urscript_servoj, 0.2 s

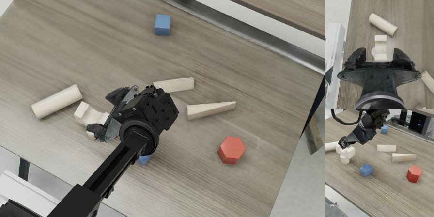R joints 2 -3 39 43 65 67, 228 109 97, -7 62 -79, 100 6 -4, 51. Camera 52 -99 761, 32 19 -93, 50 -87 0
servoj([0.0359, -0.0570, 0.6765, 0.7418, 1.1337, 1.1646])
rq_move(3)

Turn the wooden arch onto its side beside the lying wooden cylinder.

servoj([0.0293, -0.0138, 0.6895, 0.8356, 1.1490, 1.0900])
rq_move(0)
